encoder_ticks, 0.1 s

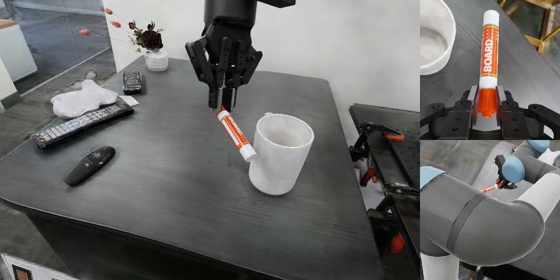R joints -192 -75 106 -113 -67 211, 547 120 156, -5 41 -91, 71 65 25, 16. Camera 503 454 347, 14 -76 -63, -98 -21 4
-135,1192,3255,767,1287,4454,16

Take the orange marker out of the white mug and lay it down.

-125,1357,3174,745,1295,4733,0
